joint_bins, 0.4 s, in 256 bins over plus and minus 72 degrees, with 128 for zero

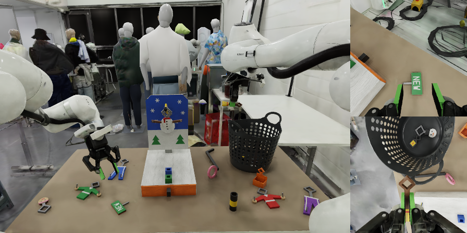R joints -54 8 74 -93 -16 112 123, 634 -262 332, 34 -5 -94, -92 17 -34, 8. L joints -16 2 10 -122 -30 88 144, 381 249 137, -54 -47 -70, -66 75 1, 48. Camera -309 -14 611, 94 1 -34, 1 -100 -2

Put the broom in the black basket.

137 149 112 134 122 119 148 1 128 128 128 128 128 128 128 147
